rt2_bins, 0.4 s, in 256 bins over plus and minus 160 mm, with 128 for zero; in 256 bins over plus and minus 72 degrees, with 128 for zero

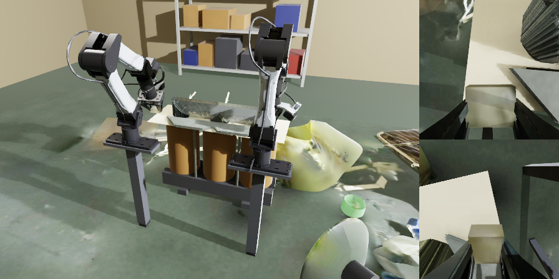R 230 -247 477, -5 0 -100, -97 24 4, 29. L 233 265 481, 44 4 -90, 11 -99 1, 45. Camera -820 -340 986, 83 28 -49, 32 -95 0

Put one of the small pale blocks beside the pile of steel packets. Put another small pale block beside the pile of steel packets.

0 128 128 128 128 128 128 192 128 128 128 128 128 128 150
